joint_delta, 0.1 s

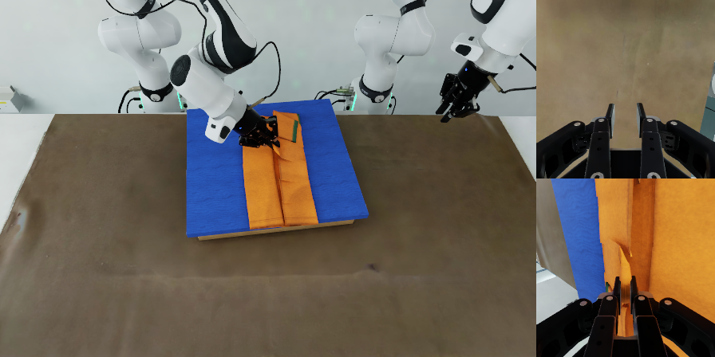R joints 9 -3 28 -134 57 140 -7, 398 8 139, -4 63 -77, 3 -77 -63, 12. L joints -22 -38 26 -141 6 107 85, 368 465 224, 1 -16 -99, -99 -11 1, 29. Camera 1036 -40 884, -57 3 -82, 2 100 2

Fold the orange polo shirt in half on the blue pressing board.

R503501501498517498471488 L500500500500500500500499
